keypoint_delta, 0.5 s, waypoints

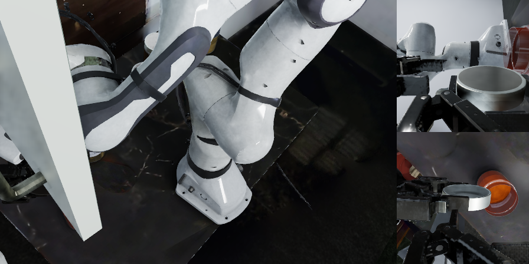R -191 783 349, -1 100 -6, 98 2 21, 88. L -223 849 342, 100 0 10, 1 100 -7, 76. Camera 1004, 13 85 51, 99 -15 0

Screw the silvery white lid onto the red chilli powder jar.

R501502490503502512503498512 L499498500503437460495564539
